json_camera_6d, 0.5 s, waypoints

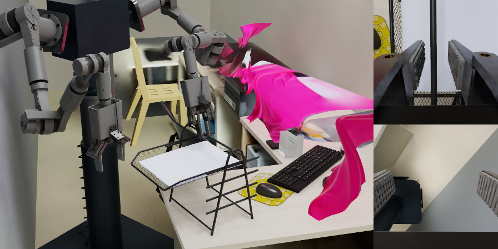R -229 123 1583, 3 93 38, -62 31 -72, 81. L 63 30 1862, 19 98 11, -83 22 -52, 25. Camera 1055, 0 -92 -39
{"right": {"position": [-0.229, 0.123, 1.583], "rotation": [0.785, 0.214, -0.581, -0.619, 0.310, -0.721], "gripper": 0.081}, "left": {"position": [0.063, 0.030, 1.862], "rotation": [0.531, -0.010, -0.848, -0.825, 0.222, -0.519], "gripper": 0.025}}

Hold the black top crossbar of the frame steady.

{"right": {"position": [-0.229, 0.123, 1.583], "rotation": [0.785, 0.213, -0.581, -0.619, 0.311, -0.722], "gripper": 0.081}, "left": {"position": [0.064, 0.034, 1.862], "rotation": [0.529, -0.018, -0.848, -0.825, 0.222, -0.520], "gripper": 0.028}}
